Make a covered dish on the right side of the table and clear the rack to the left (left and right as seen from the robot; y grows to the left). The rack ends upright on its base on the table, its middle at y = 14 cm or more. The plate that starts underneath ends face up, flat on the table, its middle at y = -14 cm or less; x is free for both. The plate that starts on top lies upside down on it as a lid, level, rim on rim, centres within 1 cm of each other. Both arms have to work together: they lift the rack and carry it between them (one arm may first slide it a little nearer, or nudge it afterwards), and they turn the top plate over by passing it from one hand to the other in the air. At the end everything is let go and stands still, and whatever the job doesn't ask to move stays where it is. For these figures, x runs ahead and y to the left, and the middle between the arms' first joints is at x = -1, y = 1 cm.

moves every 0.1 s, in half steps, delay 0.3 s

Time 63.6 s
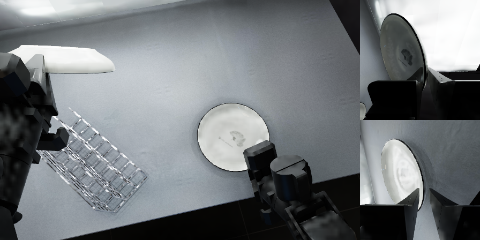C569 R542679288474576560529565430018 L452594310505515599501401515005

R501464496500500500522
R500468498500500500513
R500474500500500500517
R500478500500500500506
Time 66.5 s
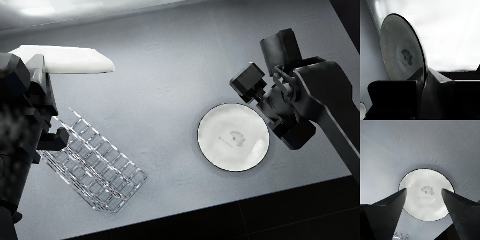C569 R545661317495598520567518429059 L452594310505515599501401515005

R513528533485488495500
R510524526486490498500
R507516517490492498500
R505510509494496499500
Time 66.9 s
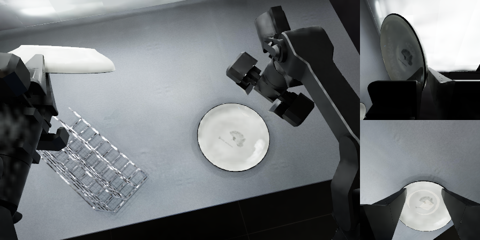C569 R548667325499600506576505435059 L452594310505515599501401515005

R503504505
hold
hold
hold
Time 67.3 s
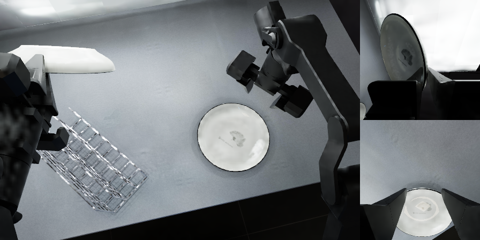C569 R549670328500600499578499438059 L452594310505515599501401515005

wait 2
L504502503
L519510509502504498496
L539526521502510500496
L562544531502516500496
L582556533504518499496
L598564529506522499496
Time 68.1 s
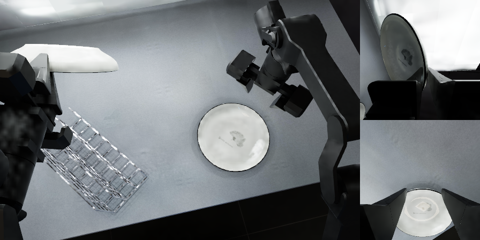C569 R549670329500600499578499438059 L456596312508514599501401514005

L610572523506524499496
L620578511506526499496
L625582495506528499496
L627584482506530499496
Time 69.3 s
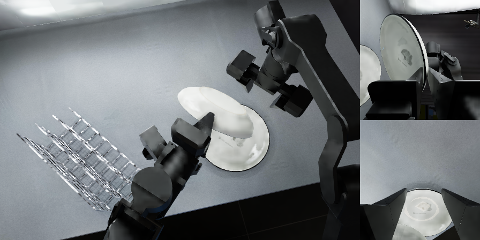C569 R549670329500600499578499438059 L518637304556503583501400503005

L508508491
hold
hold
hold
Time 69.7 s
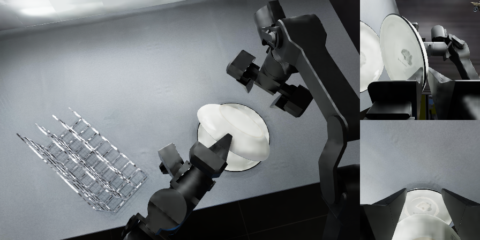C569 R549670328500600499578499438059 L525642297562502579501400501005

hold
R498512500495500505500 L502510502
R498524498488498510500 L503518507
R498524500488500508500 L503516507
R500524500491500507500 L505518507
R498524500493500507500 L505524509
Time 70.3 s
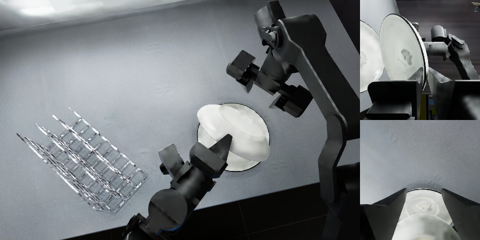C569 R549672328497600496578500438059 L525644298561502579501400501005

R498530500491500507500 L507526509
R498518500495498503500 L503516507
R500518500 L501514504
R500526500 L501518504
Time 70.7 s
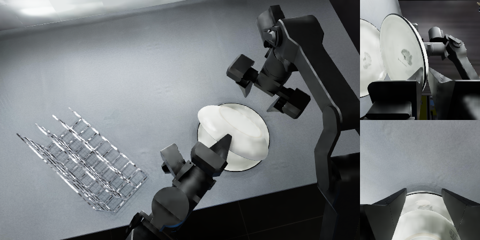C569 R549677328493599489578499438059 L526649300561502579501400502005

R498520500 L502516502
R495512495 L502512500
R493508491 L502508498
R493504491 L498504498500500500516
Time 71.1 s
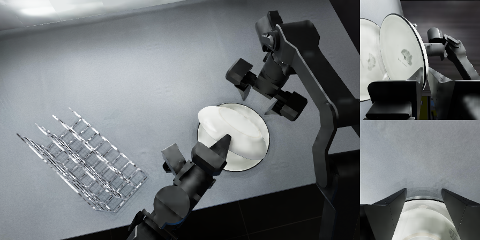C569 R549681328492599489579500438059 L526652300561502579501400502005

R495502491 L497496495500500500516
R497498495 L493492493495500505530
R498500498 L491502492486500510512
L492512486479500515523
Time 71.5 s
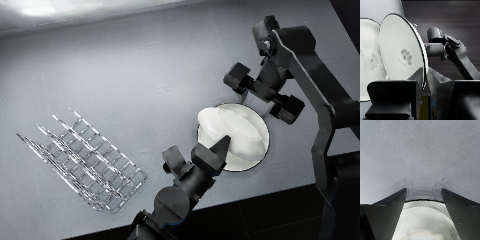C569 R548682326492599489579499439059 L526651300561500579500400500024

L488520486477500518514
L488526486477500518523
L491530484477502518513
L493518491486500512507
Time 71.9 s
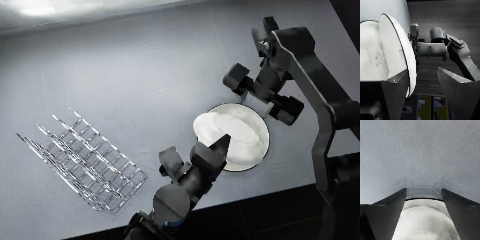C569 R547682326492599489579499439059 L524653297560515578509401512056

L495522495485500514514
L497526495481500515518
L497526495481500513500
L497528495484500511500
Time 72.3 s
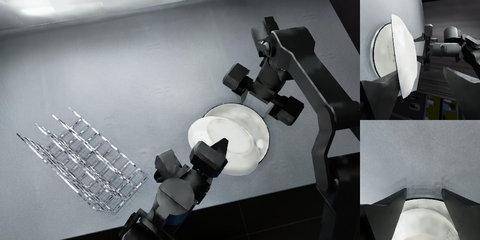C569 R547682326492599489579499439059 L522656295558530575518405524080

L497528495486500510500
L497530495488500510500
L499528496488500510500
L499522496490502508500
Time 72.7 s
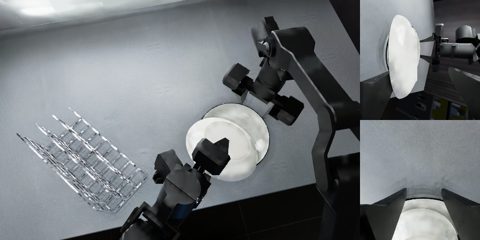C569 R547682326492599489579499439059 L522662294555544571526410535085

L498520498491500507500
L498522498491500507500
L498524498491500507500
L501520496493500505500
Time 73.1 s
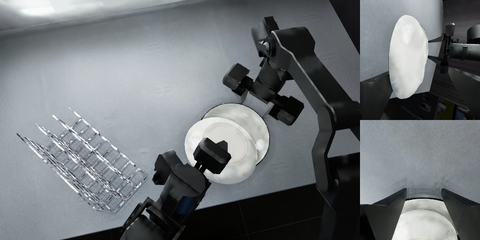C569 R547682326492599489579499439059 L521666294553551568531414540085

L500520498493500505500
L498516500495500505500
L500514498495502505500
L500514498495502505500
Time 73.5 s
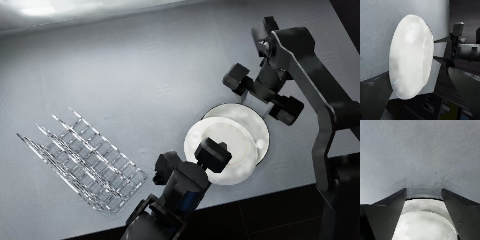C569 R547682326492599489579499439059 L521669293551555566534417544085

L498514498495500503500
L498512498495500503500
L500512498
L498514498495500503500
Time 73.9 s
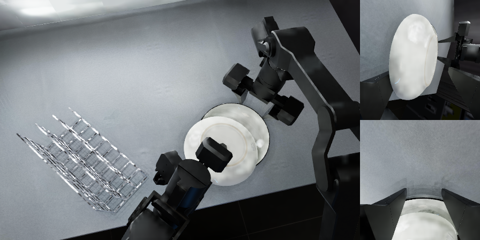C569 R547682326492599489579499439059 L521671293549559564536419546085

L498516498493500503500
L500516498493500505500
L500516498495500505500
L498514498495500503500
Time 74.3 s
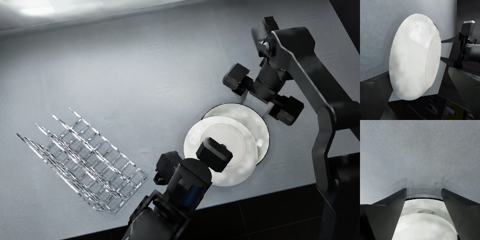C569 R547682326492599489579499439059 L521673293548561563537421548085

L500512498495500503500
L498514500
L498508500
L498508498
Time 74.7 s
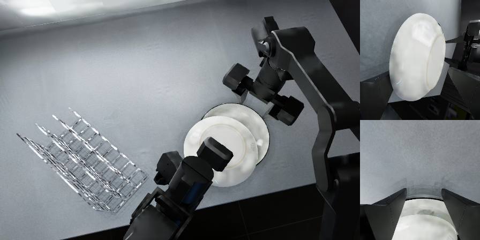C569 R547682326492599489579499439059 L521674293547563562539422550085

L500506498
L501506496
L498504498
hold
L498506498
L498504498
L499506496
L498504500
hold
L502506502497502504500
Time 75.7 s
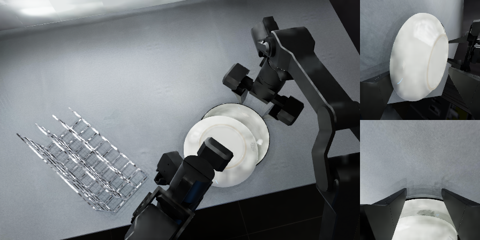C569 R547682326492599489579499439059 L520675293547564561539423551085

L506510503495502505500
L509510508495500503500
L512508510496500501500
L513504517
L517500517
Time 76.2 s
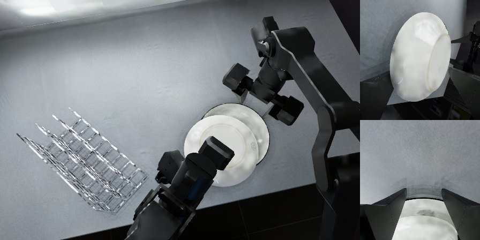C569 R547682326492599489579499439059 L521677294545567559541425553085

L517500517
L517500517
L515500517
L515502517502500500500
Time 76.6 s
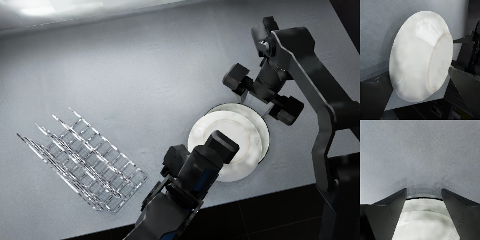C569 R547682326492599489579499439059 L524677297545567559541426553085

L514500513
L514496515
L508496510
L503496507
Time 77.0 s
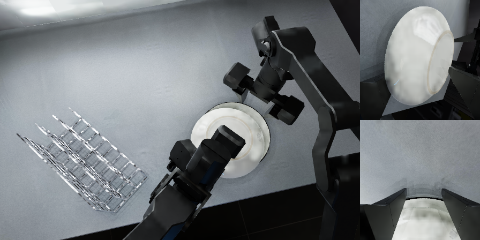C569 R548682327493599490579500439059 L527678299545568558542426553085

L494492499498500500500
L490492490495500503500
L488490486493500505500
L490496486495500505500
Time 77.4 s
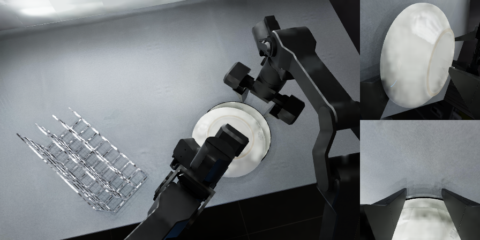C569 R548682327493599490579500438059 L528678300545568558542427553085

L488484486488500510500
L485478479479500517500
L490484488484500511500
L502494502
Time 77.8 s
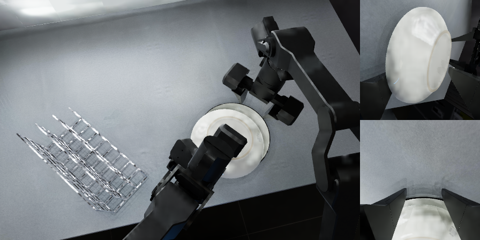C569 R547682326492599489579500439059 L526675298543572555544431557085

L505502507
L507502507
L503504507
L505502507
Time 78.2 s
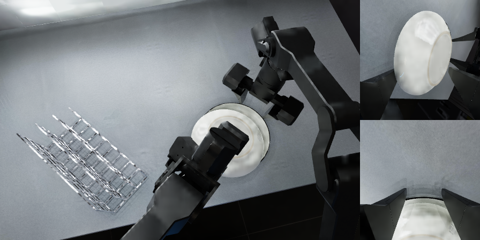C569 R547682326492599489579500439059 L525673296539578549548437561085

L507500507
L505502507
L505502507
L505500509
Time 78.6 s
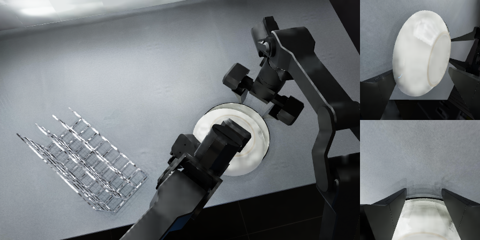C569 R547682326492599489579500439059 L526673298539578549548437561085

L503500505
hold
hold
hold
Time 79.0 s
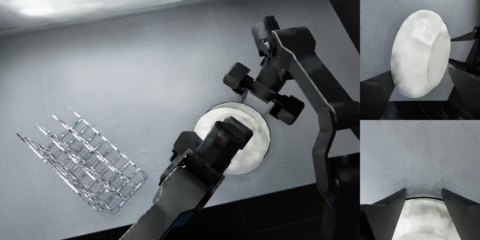C569 R548682327493599490579500438059 L527673299538578549548438562085

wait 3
L498502500
L496504497498500502500
L493504495
L493504495
L493508495495500503500
L493510495495500505500
L493506495
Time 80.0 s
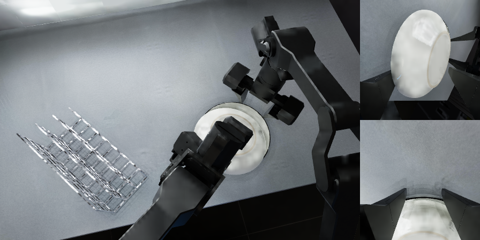C569 R547682327492599490579500439059 L527673298538579549548438562085

L495506495498500502500
L492508497495500503500
L494506497
L492508497495500503500
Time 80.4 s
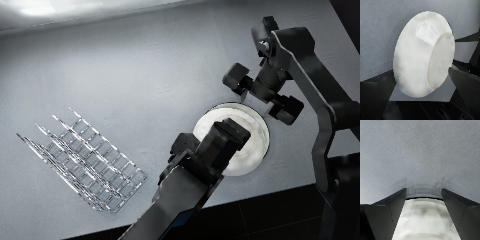C569 R547682326492599490579500439059 L525675297537580547549440563085

L494506497
L498504500
hold
hold
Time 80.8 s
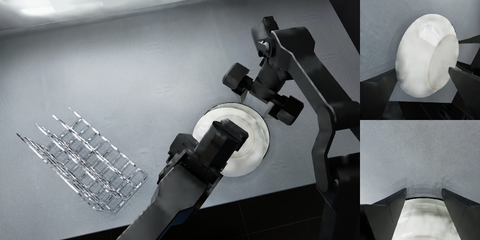C569 R547682326492599490579500439059 L524676297535582545550443565085

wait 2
L497500495
L495500493
L493502495
L494500497
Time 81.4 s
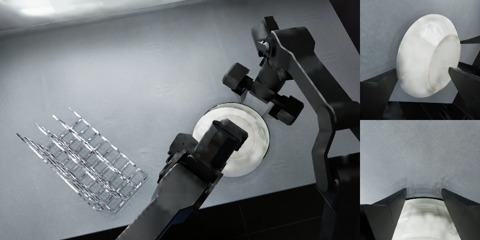C569 R547682326492599490579500439059 L524676297535582545550443565085

L496502497
hold
hold
hold
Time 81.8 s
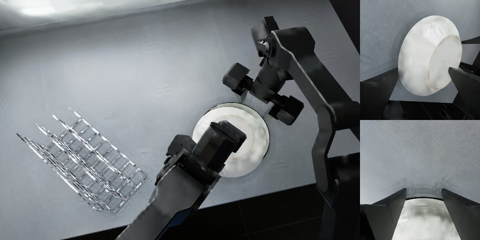C569 R547682326492599490579500439059 L523676296535582545550443565085

L501502504
L503500507
L505500507
L507498507
L507498507
L507498507
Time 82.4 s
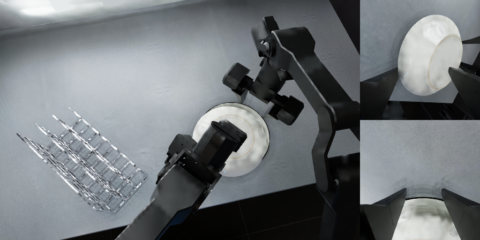C569 R548682326492599490579500438059 L524676297535582544551443565085

L503500507
L503500507
L505500505
L505500507
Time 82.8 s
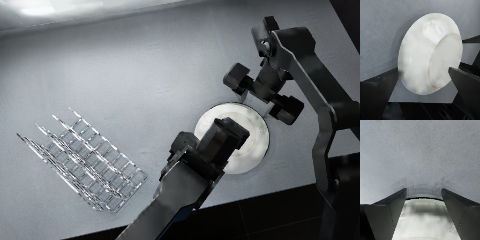C569 R548682327492599490579500438059 L525676298535582544551443565085

L505498505
L505500505
L505500507
L505498509
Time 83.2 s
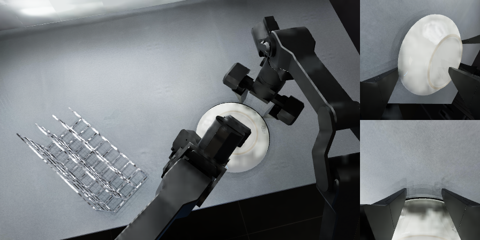C569 R548682327492599490579500438059 L526676299535582544551443565085

L503496505
L502496502
hold
hold
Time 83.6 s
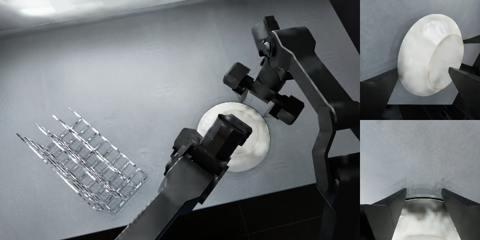C569 R548682327493599490579500438059 L526677300535583544551444565085

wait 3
R504500503 L498500498
R505500505 L495500493
R507496509 L490500486
R510492512 L483500481502500500500
R510476514507500495500 L477488472507500497500
R510462512512502490500 L471474467510500492500
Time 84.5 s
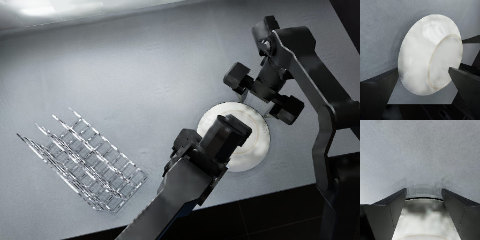C569 R548682327492599489579500438059 L526676299535582545551443565085

R508448512516502489500 L467462458512500490500
R508444510517500487500 L467454456514500488500
R509452508514500490500 L472462465514500490500
R507462507512500492500 L479472472512500492500
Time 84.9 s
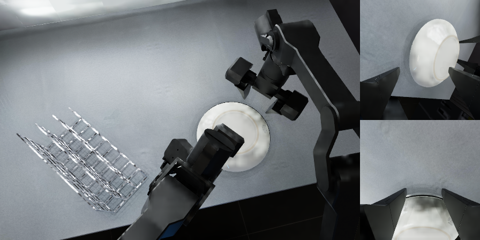C569 R549677328496600493579499438059 L521672293538578549548438562085

R505480505507502495500 L489486484505500497500
R502494502 L497496493
hold
hold
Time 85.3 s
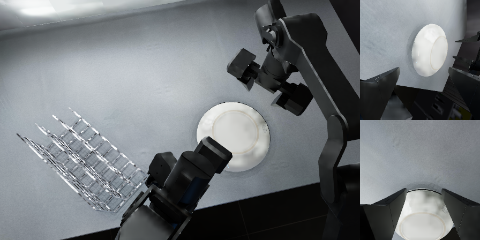C569 R550669330502600502579499439059 L516664287543571556543429556085

R504498503
R504496503
hold
hold
hold
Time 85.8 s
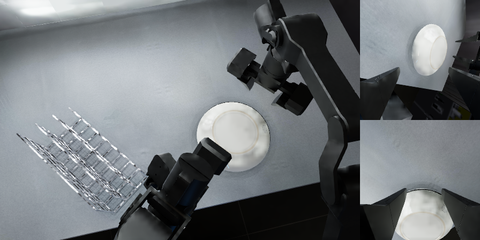C569 R550669330502600502579499438059 L516664287543571556544430556085

hold
hold
hold
hold
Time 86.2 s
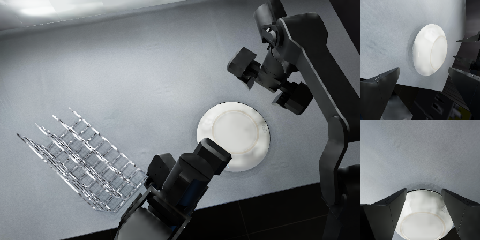C569 R550668330502600502579500438059 L516664287543571555544430556085

hold
hold
hold
hold
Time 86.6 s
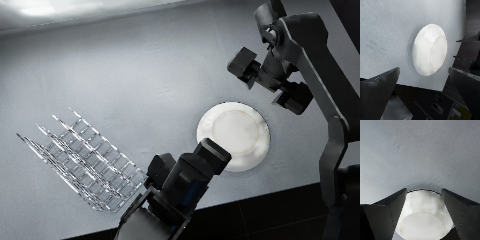C569 R550668330503600502579499438059 L516664287543571555544430556085

hold
hold
hold
hold
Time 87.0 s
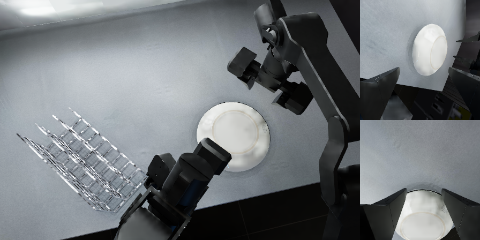C569 R550668330503600502579499438059 L516664287543571555544430556085

done
